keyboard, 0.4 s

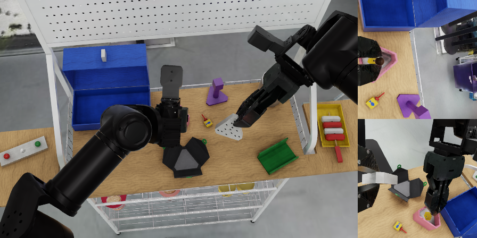R 143 817 389, -58 75 -33, 18 51 84, 19. L -12 924 471, 4 82 56, 100 0 -7, 12. Camera 1100, 0 90 43, 100 0 0

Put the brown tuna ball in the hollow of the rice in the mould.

R> x11 L> f12 s1 x4
